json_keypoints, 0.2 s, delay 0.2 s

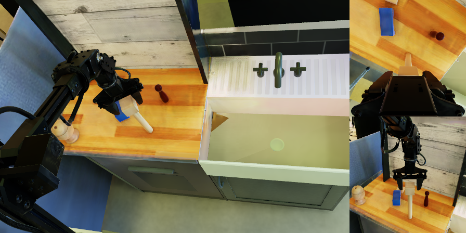R 311 69 236, 1 0 -100, 53 -85 1, 47. Camera 31 -258 828, 38 32 -87, 19 -95 -26
{"arm": {"points": [309.3, 68.9, 355.6, 293.1, 97.8, 235.5, 328.7, 40.5, 235.8]}}

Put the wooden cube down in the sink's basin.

{"arm": {"points": [309.6, 68.4, 345.5, 294.3, 97.4, 225.3, 329.3, 40.5, 225.7]}}
